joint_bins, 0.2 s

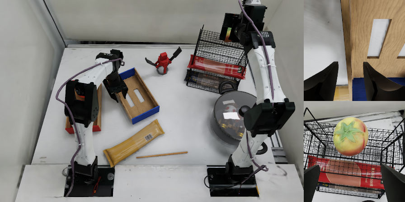R joints 2 108 121 -42 9 6, 525 -311 326, 86 -14 -49, -16 -99 0, 87. L joints -12 121 99 -67 0 -42, 368 199 57, 0 -1 -100, 49 -87 1, 37. Camera -155 46 951, 49 -1 -87, 0 -100 1

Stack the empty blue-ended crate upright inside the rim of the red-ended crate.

128 128 128 128 128 128 255 128 128 128 128 128 128 105
